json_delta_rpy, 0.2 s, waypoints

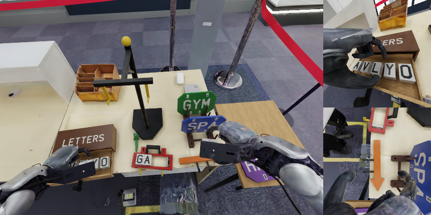R 395 -198 170, 0 32 -95, 100 6 2, 77, tips 72 59 132, 64 161 132, 38 110 68, 21 117 74, -1 120 70. L 386 271 64, 1 -30 -95, -100 -3 0, 50, tips 54 -87 138, 45 -157 139, 17 -115 74, -1 -124 83, -22 -128 77. Camera 227 -36 638, 58 0 -82, -4 -100 -3

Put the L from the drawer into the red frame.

{"right": {"grip": 0.75, "thumb": {"thumb_x": 0.1, "thumb_y": 0.8, "thumb_z": 0.1}, "index": {"index_x": 0.1, "index_y": 0.3, "index_z": 0.0}}, "left": {"position": {"x": 0.0, "y": 5.9, "z": -0.3}, "rotation": {"roll": -0.1, "pitch": 0.0, "yaw": 0.1}, "grip": 0.50, "thumb": {"thumb_x": 0.0, "thumb_y": -0.6, "thumb_z": -0.1}, "index": {"index_x": 0.2, "index_y": -0.8, "index_z": 0.1}, "ring": {"ring_x": 0.0, "ring_y": 0.0, "ring_z": -0.1}}}
